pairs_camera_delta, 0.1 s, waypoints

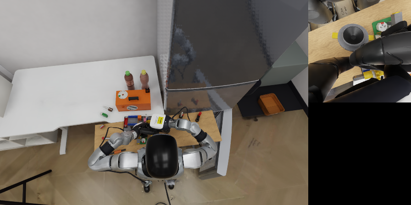R 19 171 1027, -12 53 84, -97 -25 2, 17, tips -19 106 184, -18 136 193, -18 101 111, -38 101 107, -57 105 101. L 19 168 1025, 99 -3 14, -15 -22 96, 34, tips 10 96 192, 12 146 196, 12 102 112, 31 108 109, 50 113 101. Camera 1120, -1 -46 -89

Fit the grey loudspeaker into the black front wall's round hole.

R: position x=+0 y=+0 z=+0 rotation rx=+0.4 ry=+0.4 rz=+0.5 grip=-17 thumb thumb_x=+0 thumb_y=-1 thumb_z=+0 index index_x=+0 index_y=+0 index_z=+0 ring ring_x=+0 ring_y=+0 ring_z=+0 | L: position x=+1 y=+2 z=+1 rotation rx=-1.2 ry=-0.2 rz=+0.0 grip=-4 thumb thumb_x=+0 thumb_y=+0 thumb_z=+0 index index_x=+0 index_y=+0 index_z=+0
